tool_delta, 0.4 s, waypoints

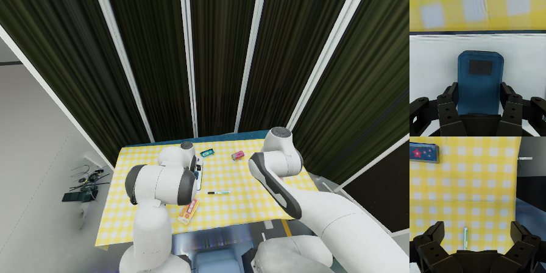R 278 770 409, 2 100 0, 9 0 -100, 85. L -116 1037 568, -1 100 1, -9 1 -100, 50. Camera 1071, -2 75 66, 100 2 0

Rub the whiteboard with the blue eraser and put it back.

L514520466499500512462
